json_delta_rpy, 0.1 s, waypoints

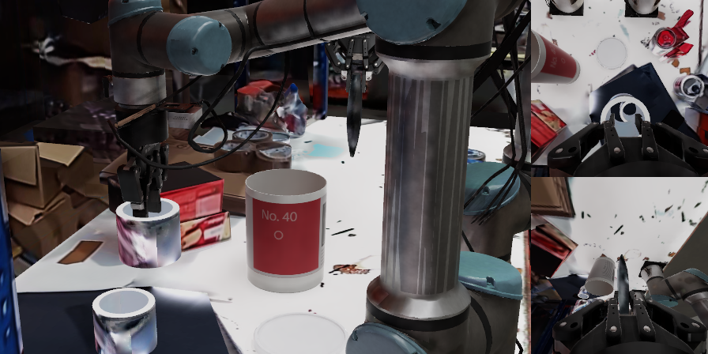R 256 -403 330, -8 64 -76, -99 -13 0, 25. L 489 89 224, 0 0 -100, -2 100 0, 45. Camera 6 1125 670, 26 -91 -33, -96 -27 0

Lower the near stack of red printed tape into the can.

{"right": {"position": {"x": -0.2, "y": 0.6, "z": -0.1}, "rotation": {"roll": 0.2, "pitch": 0.1, "yaw": 0.0}, "grip": 0.00}, "left": {"position": {"x": -69.4, "y": -78.3, "z": 38.6}, "rotation": {"roll": 0.0, "pitch": 0.1, "yaw": 2.6}, "grip": 0.97}}
